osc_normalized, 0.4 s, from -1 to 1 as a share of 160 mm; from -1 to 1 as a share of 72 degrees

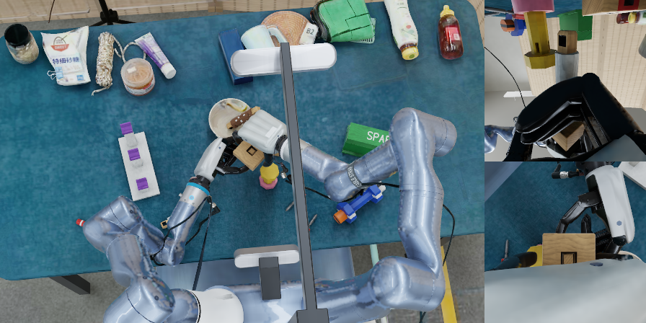R 382 1 145, -16 25 -95, 72 69 6, 73, tips -10 81 131, -22 140 146, -25 79 89, -39 79 74, -58 82 68. L 387 2 108, -2 -100 5, 100 -2 7, 23, tips 3 97 119, 24 117 143, 24 77 86, 39 75 74, 56 75 66. Camera -133 70 1474, 35 -3 -94, -8 -100 0

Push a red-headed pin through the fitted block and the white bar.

[-0.149, -0.248, 0.292, 0.027, 0.045, -0.001, -0.59, 0.000, 0.000, 0.000, 0.000, 0.000, 0.000, 0.000, 0.000, 0.000, 0.000, 0.000, 0.000, 0.000, 0.000, 0.000, -0.005, 0.010, 0.002, 0.000, 0.000, 0.000, 1.00, 0.000, 0.000, 0.000, 0.000, 0.000, 0.000, 0.000, 0.000, 0.000, 0.000, 0.000, 0.000, 0.000, 0.000, 0.000]
